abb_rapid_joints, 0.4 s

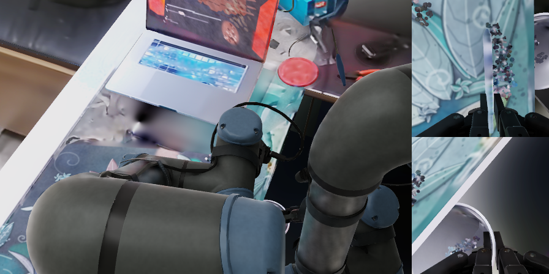R joints -81 -125 -150 36 105 4, 429 -198 -45, 45 34 -83, 21 -94 -27, 6. L joints -108 -107 -123 -40 91 17, 417 -68 12, 1 1 -100, -58 -81 -2, 10. Camera -106 61 982, 60 -9 -79, -14 -99 0
T_ROB_R: MoveAbsJ [-81.3,-125.0,-150.3,36.5,105.5,4.0], vmax, fine, tool0;
T_ROB_R: g_MoveTo 5.9;
T_ROB_L: MoveAbsJ [-107.9,-106.5,-122.5,-40.3,91.3,17.0], vmax, fine, tool0;
T_ROB_L: g_MoveTo 9.8;

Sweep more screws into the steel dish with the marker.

T_ROB_R: g_MoveTo 0.0;
T_ROB_L: MoveAbsJ [-111.1,-106.9,-122.2,-40.4,91.3,13.8], vmax, fine, tool0;
T_ROB_L: g_MoveTo 10.2;
